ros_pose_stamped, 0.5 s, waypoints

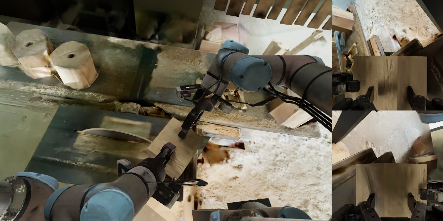R 312 -119 174, -49 44 -75, -56 50 66, 63. L 234 -49 173, 49 -44 -75, -55 51 -66, 62. Camera 89 4 746, 48 -10 -87, -10 -99 6
right_pose: {position: {x: 0.3116, y: -0.1190, z: 0.1736}, orientation: {x: 0.381, y: -0.855, z: -0.323, w: 0.141}}
right_gripper: {position: 0.0628}
left_pose: {position: {x: 0.2341, y: -0.0488, z: 0.1730}, orientation: {x: -0.379, y: 0.855, z: -0.321, w: 0.146}}
left_gripper: {position: 0.0622}

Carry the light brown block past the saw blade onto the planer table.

right_pose: {position: {x: 0.2819, y: -0.0875, z: 0.1930}, orientation: {x: 0.293, y: -0.886, z: -0.343, w: 0.111}}
right_gripper: {position: 0.0616}
left_pose: {position: {x: 0.2244, y: -0.0096, z: 0.1956}, orientation: {x: -0.295, y: 0.887, z: -0.339, w: 0.111}}
left_gripper: {position: 0.0616}
